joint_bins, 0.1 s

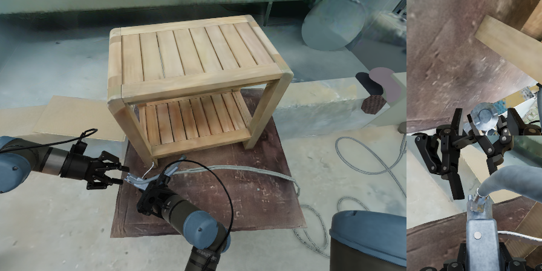R joints -26 -123 -120 28 78 -9, 470 223 104, 55 63 -54, 82 -51 24, 35. L joints -55 -108 -105 -95 53 13, 502 297 132, -3 -77 -63, 60 -52 61, 51. Camera 278 43 753, 51 -5 -86, -7 -100 2

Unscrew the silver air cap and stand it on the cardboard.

128 128 128 128 128 128 0 127 129 125 130 128 127 146
